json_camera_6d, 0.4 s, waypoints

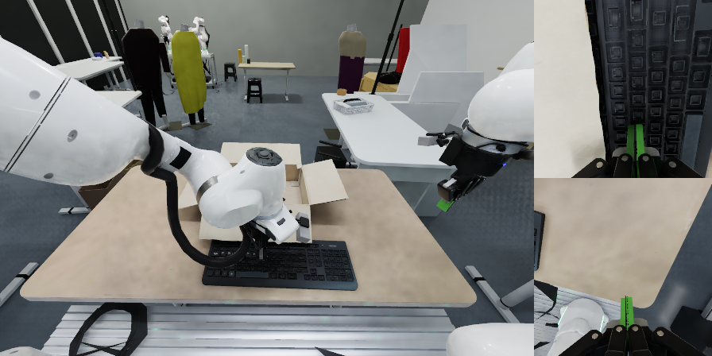R 446 67 514, -2 79 61, 94 -20 28, 0. L -15 218 604, -1 76 65, 0 65 -76, 3. Camera 574, 2 -79 -61
{"right": {"position": [0.446, 0.067, 0.514], "rotation": [-0.342, -0.580, 0.739, 0.940, -0.198, 0.279], "gripper": 0.000}, "left": {"position": [-0.015, 0.218, 0.604], "rotation": [1.000, 0.008, 0.007, 0.000, 0.653, -0.757], "gripper": 0.003}}

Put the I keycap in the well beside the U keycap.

{"right": {"position": [0.446, 0.067, 0.514], "rotation": [-0.342, -0.581, 0.739, 0.939, -0.197, 0.280], "gripper": 0.000}, "left": {"position": [-0.006, 0.164, 0.598], "rotation": [0.965, -0.161, 0.206, 0.261, 0.629, -0.733], "gripper": 0.025}}
